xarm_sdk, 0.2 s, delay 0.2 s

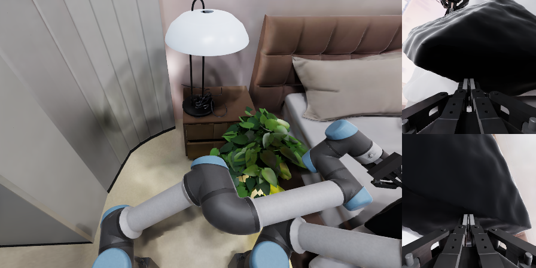R -108 -920 625, 97 -9 -24, 18 -41 90, 1. L 161 -701 622, -51 -75 -42, -26 60 -75, 1. Camera -105 -23 1187, 68 -3 -73, -4 -100 0
right.set_servo_cartesian([-108.0, -919.6, 624.7, 104.9, -22.2, 78.8])
right.set_gripper_position(12)
left.set_servo_cartesian([161.1, -700.8, 621.7, -119.2, -30.3, 161.4])
left.set_gripper_position(13)

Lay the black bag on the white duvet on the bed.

right.set_servo_cartesian([-103.9, -923.7, 617.4, 104.8, -22.6, 79.5])
right.set_gripper_position(4)
left.set_servo_cartesian([146.8, -707.6, 613.1, -119.1, -30.4, 160.5])
left.set_gripper_position(2)
